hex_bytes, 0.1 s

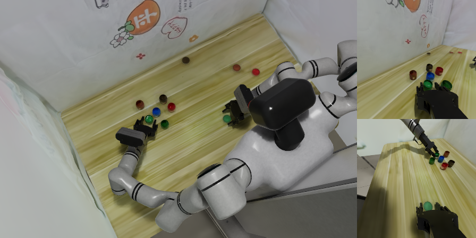R 205 1212 386, -47 87 -17, -33 0 94, 52. L -121 1212 361, 22 54 81, 96 0 -27, 47. Camera 1247, 0 96 29, 100 0 0

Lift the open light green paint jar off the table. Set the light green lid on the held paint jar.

8028048108008008003427FE80080D800800800466
